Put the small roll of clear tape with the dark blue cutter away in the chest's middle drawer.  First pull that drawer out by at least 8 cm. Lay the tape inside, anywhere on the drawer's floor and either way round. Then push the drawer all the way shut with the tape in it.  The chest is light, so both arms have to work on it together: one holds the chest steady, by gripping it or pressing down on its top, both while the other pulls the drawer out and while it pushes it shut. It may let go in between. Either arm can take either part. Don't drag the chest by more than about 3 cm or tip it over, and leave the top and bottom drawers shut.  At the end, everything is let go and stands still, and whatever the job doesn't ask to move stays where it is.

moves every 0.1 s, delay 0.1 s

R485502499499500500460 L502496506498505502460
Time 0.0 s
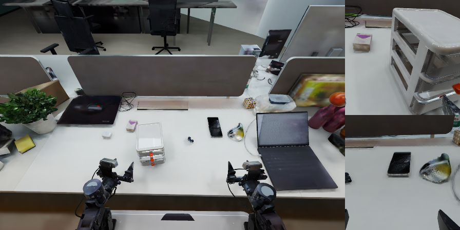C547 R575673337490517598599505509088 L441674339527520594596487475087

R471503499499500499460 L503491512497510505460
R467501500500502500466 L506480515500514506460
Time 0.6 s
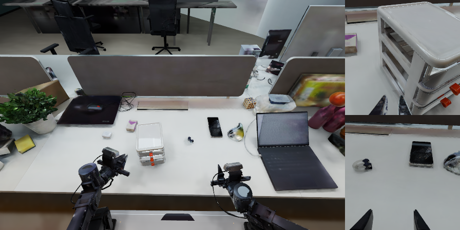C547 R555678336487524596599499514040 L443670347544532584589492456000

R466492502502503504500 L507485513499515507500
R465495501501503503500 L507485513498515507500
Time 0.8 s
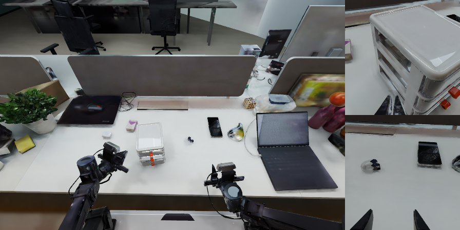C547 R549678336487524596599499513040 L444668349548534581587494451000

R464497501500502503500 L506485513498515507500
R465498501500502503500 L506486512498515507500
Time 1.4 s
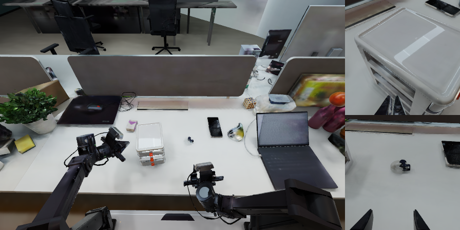C547 R527679336486526596599500514040 L446662357561546564572500431000

R466503499498502500500 L507487510497516505500
R466504499 L508487509497515505500
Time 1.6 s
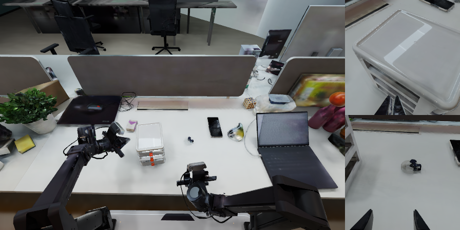C547 R520679336486527595599500514040 L447660360565551557566501425000

R466504499499502499500 L508487509497515505500
R466503499499502498500 L507486510497515505500
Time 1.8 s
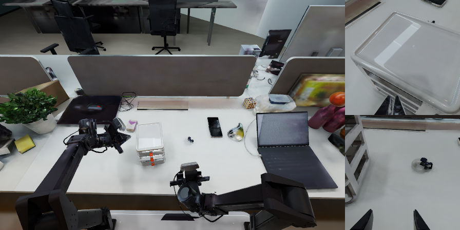C547 R512680336486528595599500514040 L448658363567554550559502419000

R466502499499501498500 L507487509496515505500
R467503499499501499500 L510490510496515505500
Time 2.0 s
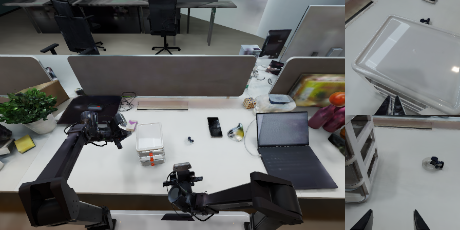C547 R505681335486529595599499515040 L448656365569558543552502415000

R467504499499502499500 L512493511496514505500
R466503499499502499500 L512495512496514505500
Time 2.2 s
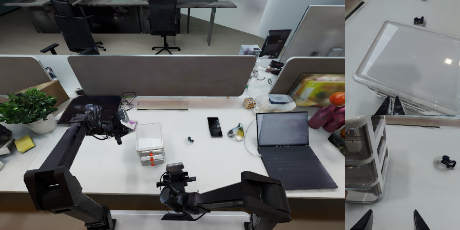C547 R498682335486531594599499515040 L450654368571561535544501410000

R468503499499502498500 L518505509497509503500
R472502500 L523513506498505502500
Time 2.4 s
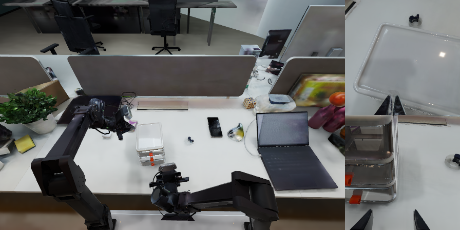C547 R490683335486532594599499516040 L453654371571564529537500407000

R478501500500501498500 L522515507
R483500500 L518511508
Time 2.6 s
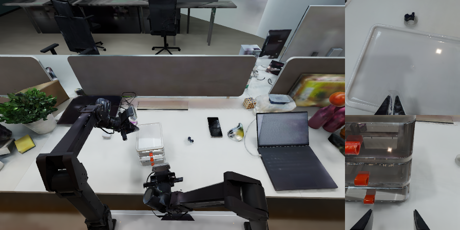C547 R484684335486533593599498516040 L457657372571566525534500406000

R487500500 L512508507
R489500500500502499500 L509507504
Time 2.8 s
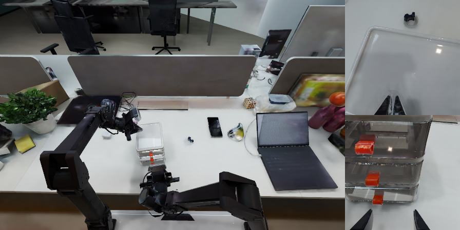C547 R480684335486534593599498516040 L461660373571566525533500406000

R491499500 L506507502
R493498500 L505507501
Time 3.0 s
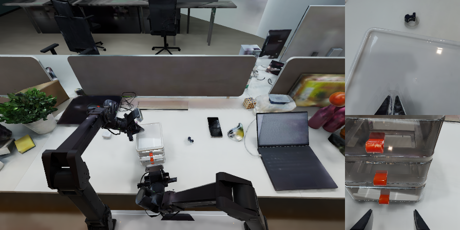C547 R478685335486534593599497516040 L462662373571566525534500406000

R494499500 L505505501
R495498501 L504505501
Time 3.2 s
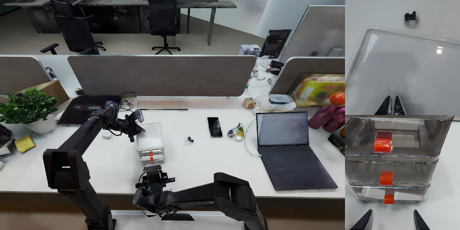C547 R477685335486535593599497516040 L463664374571566525534500406000

R495498501 L504504501
R494498500501501500500 L504504501
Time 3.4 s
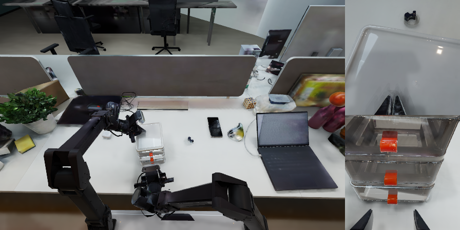C547 R475685335486535593599497516040 L463665374571566525534500406000

R496498500 L503503500
R499497500 L502502499
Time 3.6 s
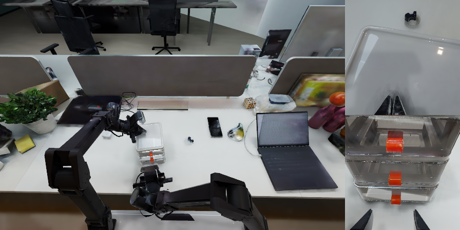C547 R474685335486535593599497516040 L464665374571565526534501406000

R501497501 L500502498
R501497501 L499502498
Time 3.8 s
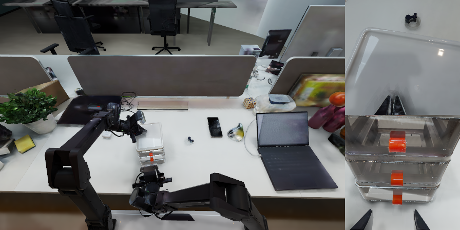C547 R473686335486535593599497516040 L464665374572565526534501406000

R501497500 L499502498
R501497500 L500502498
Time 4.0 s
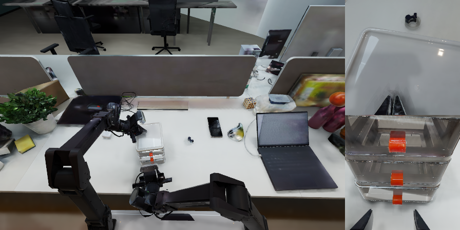C547 R473685335486535593599497516040 L464665374572565526534501406000

R502498501 L500503498
R501498501 L499502498
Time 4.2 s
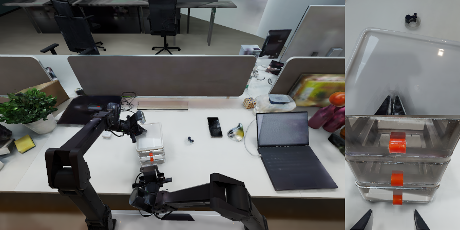C547 R473685335486535593599497516040 L464665374572565526534501406000

L499502498
L499502498
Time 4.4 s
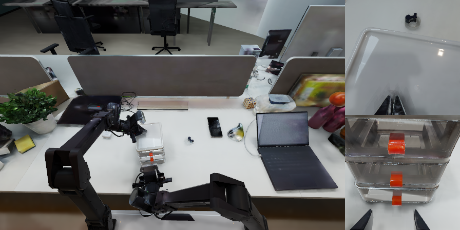C547 R474685335487535593599497515040 L464665374572565526534501406000

L499502498
L499502498
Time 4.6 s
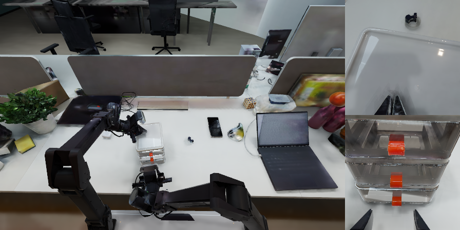C547 R474685335487534593599497515040 L464665374572565526534501406000

R499504514 L499504498
R497507528 L499506497
R495505533 L499508497
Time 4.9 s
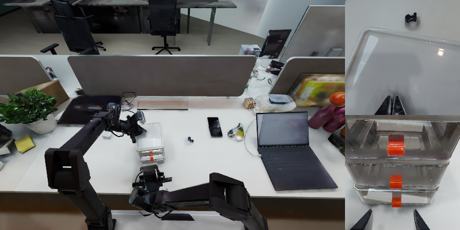C547 R474686337488534593599497514040 L464665374572565527534501406000

R492501530 L498510496
R491499516499497501500 L498510496
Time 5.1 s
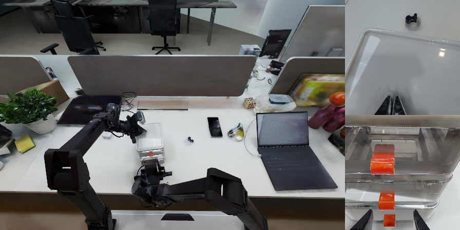C547 R474687346489534594599497513040 L464665374572563528534502406000

R494500507499497500500 L498511496
R496501501 L498511496497500502500
